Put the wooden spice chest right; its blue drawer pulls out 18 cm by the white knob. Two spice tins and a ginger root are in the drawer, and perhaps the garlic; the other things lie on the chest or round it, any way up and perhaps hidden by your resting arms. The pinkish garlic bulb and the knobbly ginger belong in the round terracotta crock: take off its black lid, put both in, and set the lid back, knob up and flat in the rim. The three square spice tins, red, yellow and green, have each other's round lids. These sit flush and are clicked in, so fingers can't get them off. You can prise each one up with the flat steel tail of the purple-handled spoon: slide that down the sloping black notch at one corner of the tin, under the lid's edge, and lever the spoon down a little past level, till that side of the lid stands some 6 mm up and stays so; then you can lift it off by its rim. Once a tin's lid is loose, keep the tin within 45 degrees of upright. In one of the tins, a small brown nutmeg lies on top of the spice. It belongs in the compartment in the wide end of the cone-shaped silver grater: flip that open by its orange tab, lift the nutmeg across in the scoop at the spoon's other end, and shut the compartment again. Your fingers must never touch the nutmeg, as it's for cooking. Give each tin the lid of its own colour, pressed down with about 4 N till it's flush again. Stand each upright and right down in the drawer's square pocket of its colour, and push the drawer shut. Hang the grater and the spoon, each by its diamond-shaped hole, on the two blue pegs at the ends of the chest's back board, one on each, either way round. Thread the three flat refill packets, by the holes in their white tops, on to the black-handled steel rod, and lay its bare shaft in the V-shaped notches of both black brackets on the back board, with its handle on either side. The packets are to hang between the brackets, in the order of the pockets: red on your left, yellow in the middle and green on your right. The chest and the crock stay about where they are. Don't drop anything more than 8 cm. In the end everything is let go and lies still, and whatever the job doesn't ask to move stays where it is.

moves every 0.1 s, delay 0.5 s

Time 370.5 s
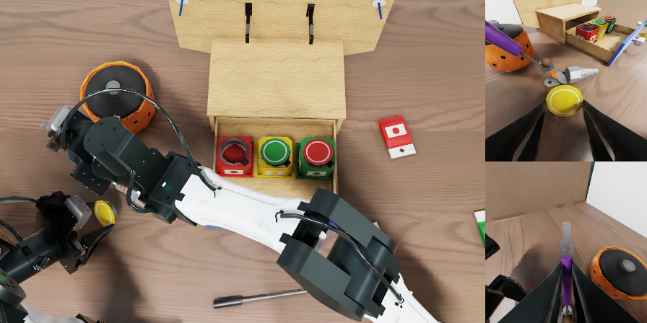C569 R424690331421543544547497588013 L433717309562551560570500428051

R508483499500501503490
R506484500500501503490
R503489500
R502497500
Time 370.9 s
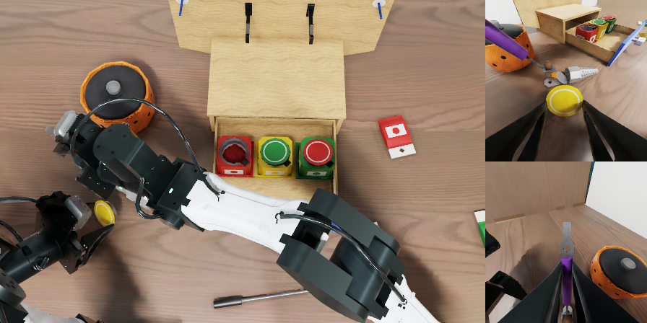C569 R425692330420541544547497588013 L433717309562551560570500428051

R501504500
R501505500
hold
R500502500
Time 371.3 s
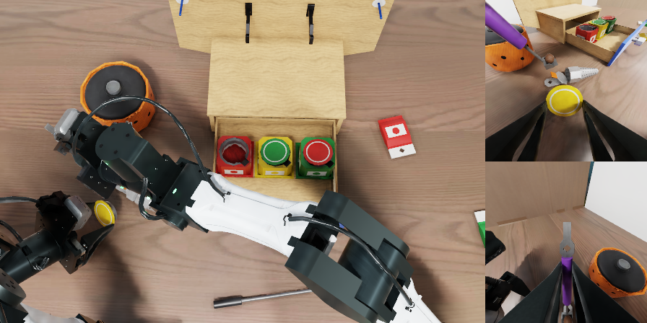C569 R426686330419538545548498588013 L433717309562551560570500428051

hold
hold
hold
hold
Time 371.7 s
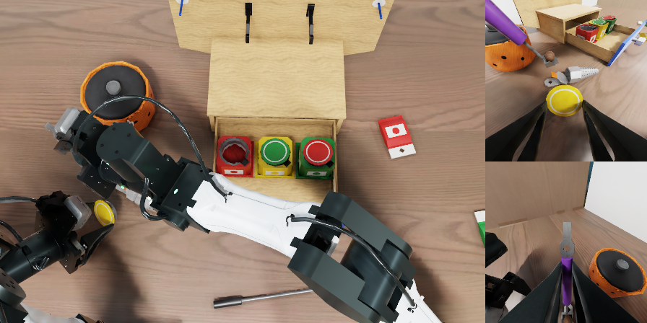C569 R426687329419539545548499588013 L433717309562551560570500428051

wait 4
R501504499501500502490
R503506499502501503490
R506511498501501503490
R507511498501501503490
R506508499501501504490
R506505499502501504490
R505503499502501504490
R506504498502501504490
R506502499502501504490
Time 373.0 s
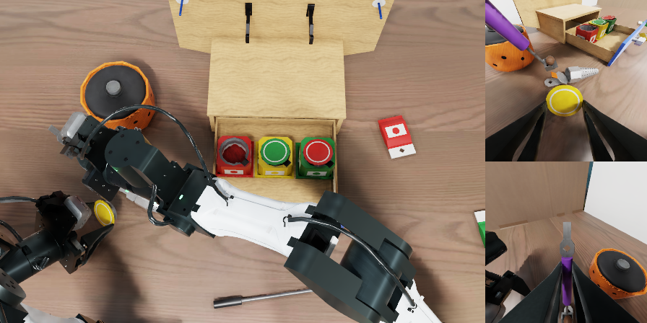C569 R428689329417533546548499588013 L433717309562551560570500428051

R506502498502501504490
R506501499502501504490
R506500500502501504490
R506500500501501504490
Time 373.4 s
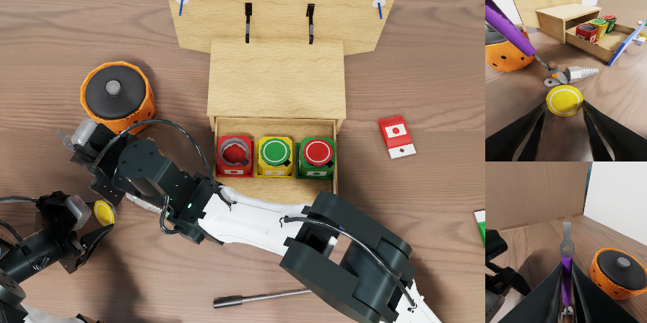C569 R429690328415526547548499588013 L433717309562551560570500428051

R507499500501501505490
R507499500502501505490
R507499500502501504490
R507499500501501504490
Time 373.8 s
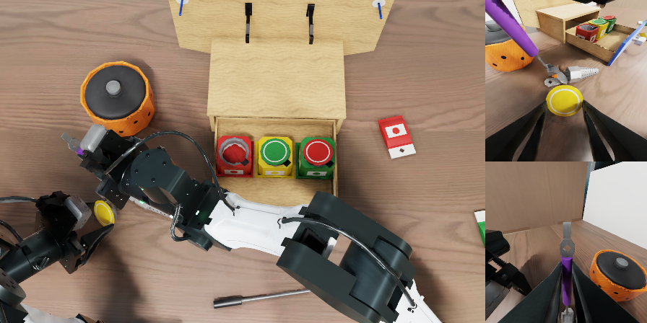C569 R431689327414519548548498588013 L433717309562551560570500428051

R507499500501501504490
R506497500502501504490
R506497500502501504490
R505499501
